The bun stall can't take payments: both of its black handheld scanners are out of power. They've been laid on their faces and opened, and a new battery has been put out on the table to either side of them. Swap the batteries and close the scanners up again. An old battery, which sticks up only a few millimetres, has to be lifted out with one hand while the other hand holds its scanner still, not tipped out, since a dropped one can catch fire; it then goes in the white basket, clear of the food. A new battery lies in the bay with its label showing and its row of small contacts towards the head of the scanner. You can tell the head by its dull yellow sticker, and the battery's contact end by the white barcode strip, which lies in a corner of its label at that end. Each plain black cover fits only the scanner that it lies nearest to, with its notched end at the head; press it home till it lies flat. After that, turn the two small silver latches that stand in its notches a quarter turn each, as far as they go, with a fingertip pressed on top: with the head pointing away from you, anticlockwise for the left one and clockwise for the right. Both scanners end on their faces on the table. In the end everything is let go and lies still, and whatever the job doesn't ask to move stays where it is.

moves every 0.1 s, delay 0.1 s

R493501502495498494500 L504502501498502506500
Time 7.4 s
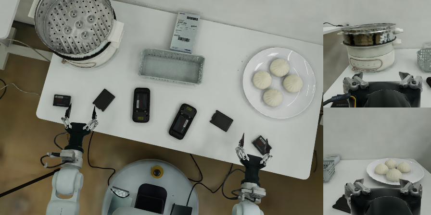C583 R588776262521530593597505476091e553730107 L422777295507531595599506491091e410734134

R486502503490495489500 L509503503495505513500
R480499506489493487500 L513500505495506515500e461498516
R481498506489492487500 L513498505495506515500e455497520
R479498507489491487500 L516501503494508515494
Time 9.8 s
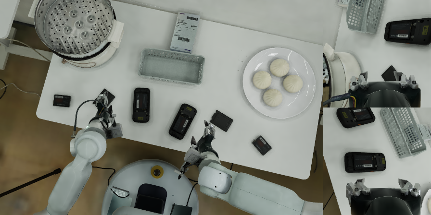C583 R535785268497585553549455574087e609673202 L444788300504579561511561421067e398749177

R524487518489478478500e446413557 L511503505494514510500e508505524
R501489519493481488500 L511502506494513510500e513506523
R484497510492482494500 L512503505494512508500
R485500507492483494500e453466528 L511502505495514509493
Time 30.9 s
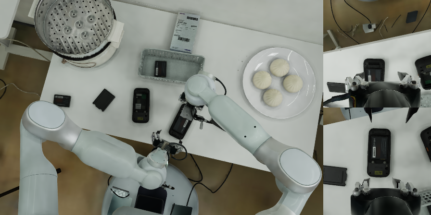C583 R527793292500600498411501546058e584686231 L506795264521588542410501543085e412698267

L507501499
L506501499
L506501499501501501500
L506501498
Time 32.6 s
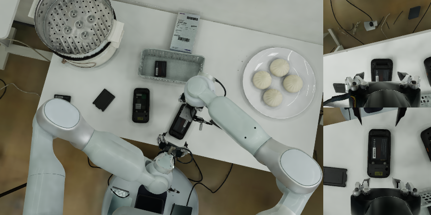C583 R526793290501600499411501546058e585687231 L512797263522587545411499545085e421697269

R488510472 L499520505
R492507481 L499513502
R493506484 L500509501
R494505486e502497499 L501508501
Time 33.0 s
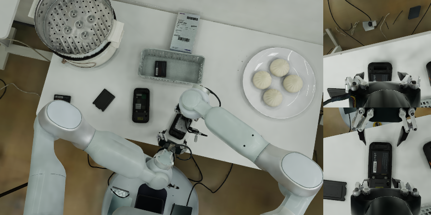C583 R523796282500600499411501546058e586688229 L511803265522587545410499545085e422699268

R493506483e502497499 L501508501
R496504488 L501506500
R496502491 L501505499
R496502492 L500504499
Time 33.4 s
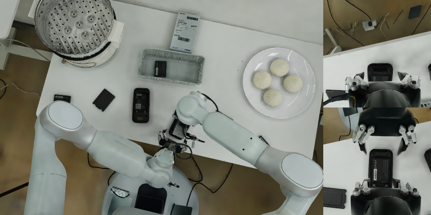C583 R521798277500600498411501546058e587688228 L512805266522587545410499545085e422700268

R496503491 L500504499
R497504492 L501503499
R497504492 L501504499
R496503492 L501504499
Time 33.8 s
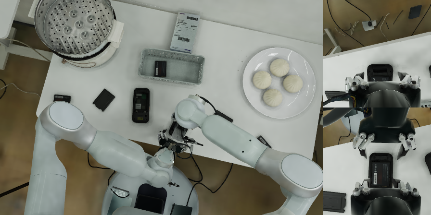C583 R520799275500600499411501546058e587688228 L512806266521587545410499544085e422700268

R497502494e500496501 L500503499499500500491
R499501497e500495501 L500501498499500500491
L500501499500500500482
R498499500 L500500499500500500482
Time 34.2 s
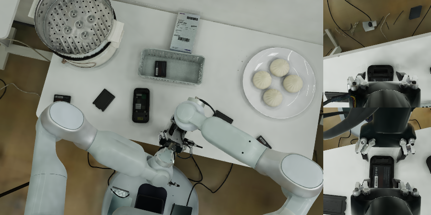C583 R519799273501600498411501546058e587688228 L512807266522587545411499545076e422701268

R498500499 L500500499500500500482
R498500499 L499501499500500500482
R498500499 L499501499500500500491
L499501499500500500491
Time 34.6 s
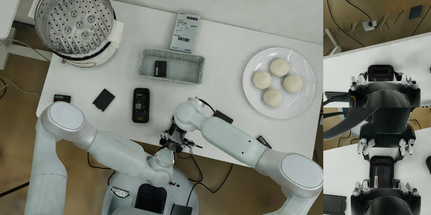C583 R519799272500600498411501546058e587688228 L512807266522587545411499545070e422701268

L500501499500500500491
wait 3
R500503500
R499506501
R500508501
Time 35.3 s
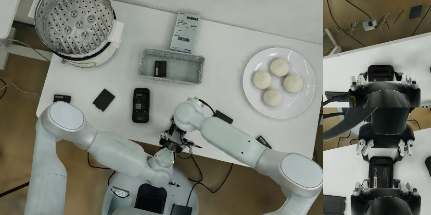C583 R519800272500600498411501546058e587688228 L512807266522587545410499545070e422701268

R501506500
R501506500
R501508500
R501506499
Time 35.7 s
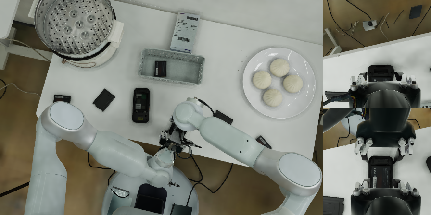C583 R518802273500600499411501546058e586689229 L512807266522587545410499544070e422701268

R501503499
R501501500500500500491
R501501500500500500491
R501502500500500500482
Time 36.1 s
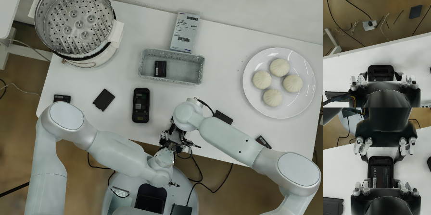C583 R518803273500600499411501546054e586689229 L512807266522587545410499544070e422701268

R501502499500500500482
R501501499500500500482
R501500499500500500491
R501500499500500500491
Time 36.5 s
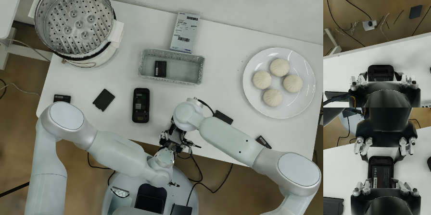C583 R519803273500600499411501546050e586689228 L512807266522587545410499544070e422701268

R501500499500500500491
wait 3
R501496500
R501491500
R500482501
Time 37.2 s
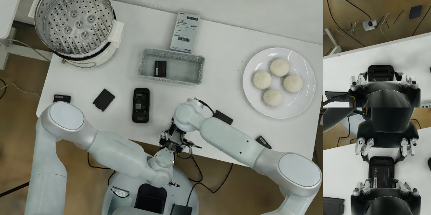C583 R519802272500600499411501545050e587689228 L512807266522587545410499544070e422701268

R499476501
R499467503502499500490 L499500500499500501516
R499462504503498500490 L499500500499500501516
R499465504503497500490 L501499502500500500513
